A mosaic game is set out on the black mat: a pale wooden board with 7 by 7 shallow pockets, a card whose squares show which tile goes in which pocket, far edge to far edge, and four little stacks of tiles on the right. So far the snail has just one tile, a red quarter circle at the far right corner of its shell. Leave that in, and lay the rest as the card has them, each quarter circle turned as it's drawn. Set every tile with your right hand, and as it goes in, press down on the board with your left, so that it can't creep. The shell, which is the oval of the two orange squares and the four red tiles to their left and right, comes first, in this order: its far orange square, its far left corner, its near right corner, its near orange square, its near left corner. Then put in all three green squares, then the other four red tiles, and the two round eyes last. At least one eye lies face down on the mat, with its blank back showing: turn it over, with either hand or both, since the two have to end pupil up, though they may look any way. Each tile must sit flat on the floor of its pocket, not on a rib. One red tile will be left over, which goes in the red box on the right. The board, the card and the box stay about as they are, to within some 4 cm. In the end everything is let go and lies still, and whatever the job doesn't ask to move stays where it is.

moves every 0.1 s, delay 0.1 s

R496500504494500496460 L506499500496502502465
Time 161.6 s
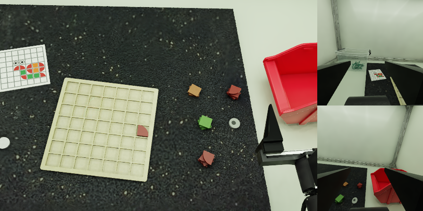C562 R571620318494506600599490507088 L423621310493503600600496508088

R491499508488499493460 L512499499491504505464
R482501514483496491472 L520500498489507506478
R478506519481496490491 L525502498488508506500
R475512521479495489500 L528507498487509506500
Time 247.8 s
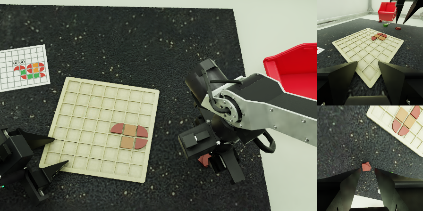C562 R541663308500600501462499593036 L466668310564557551560505420053

R507500501500498500500 L483530480487496510500
R503503501500497500500 L483529479487496510500
R501505501500495500500 L483529479487495510500
R501506500499495499500 L483529480487495510500
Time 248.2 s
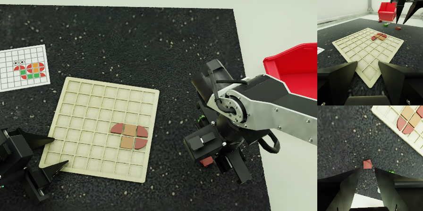C562 R543664308500600501457499590036 L466668310564557551560505420053

R501504500 L483530480487496510500
R501502500 L483530479487496509500
L483529480487496509500
L483529480487495510500
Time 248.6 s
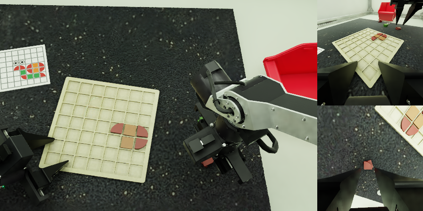C562 R543665308500600500454500589036 L466668310564557551560505420053

L483529479487495510500
L483530479487496510500
L483530480486496510500
L483530479486496510500
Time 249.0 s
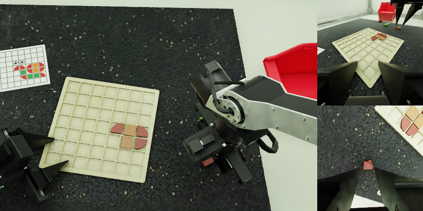C562 R543665308500600500454500589036 L466668310564557551560505420053

R500503501 L483530479487495510500
R500506500 L483530479487495510500
R501508499 L483529480487495510500
R502508498499501500500 L483530479486496509500
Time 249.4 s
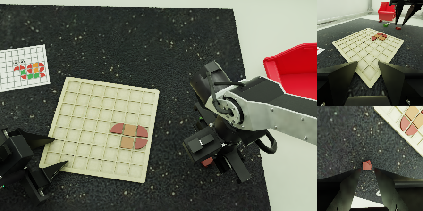C562 R543666309500600501454499589036 L466668310564557551560505420053

R501507499 L483530479487496509500
R501507499 L483530479487496509500
R501505499 L483530479487496510500
R501502498 L483529479487496510500
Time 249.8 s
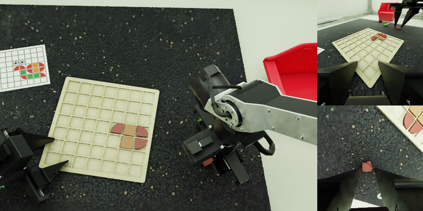C562 R543668309500600501455499589036 L466668310564557551560505420053

L483529479487495510500
L483530480487495510500
L483530480486496510500
L483529480486496510500
